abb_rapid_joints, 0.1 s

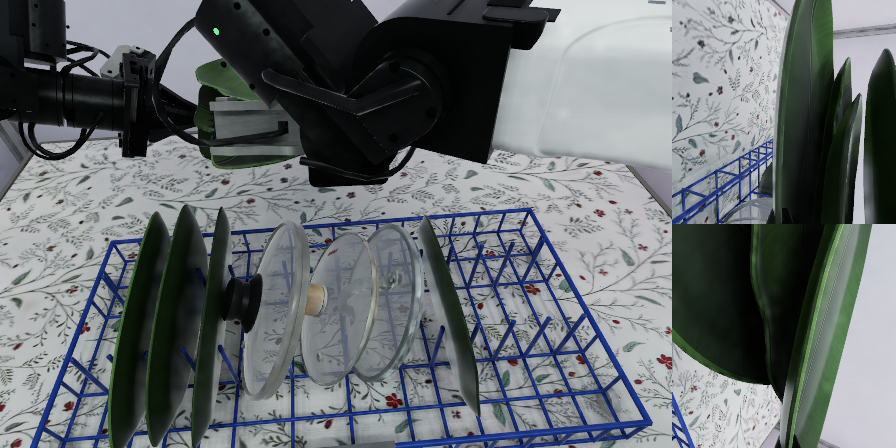R joints 56 120 116 -44 46 -51, 395 -32 258, 86 -3 -51, 51 -1 86, 2. L joints -14 121 99 -16 50 -53, 500 142 206, 31 -87 -39, 2 -40 92, 2. Camera 37 -11 486, 69 -1 -73, -6 -100 -3
T_ROB_R: MoveAbsJ [55.8,119.7,115.9,-44.4,46.5,-50.8], vmax, fine, tool0;
T_ROB_R: g_MoveTo 2.1;
T_ROB_L: MoveAbsJ [-14.2,120.6,98.6,-15.7,50.2,-52.8], vmax, fine, tool0;
T_ROB_L: g_MoveTo 2.2;

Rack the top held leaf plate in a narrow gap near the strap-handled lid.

T_ROB_R: MoveAbsJ [55.3,109.4,108.9,-48.0,43.0,-39.9], vmax, fine, tool0;
T_ROB_R: g_MoveTo 0.0;
T_ROB_L: g_MoveTo 0.0;
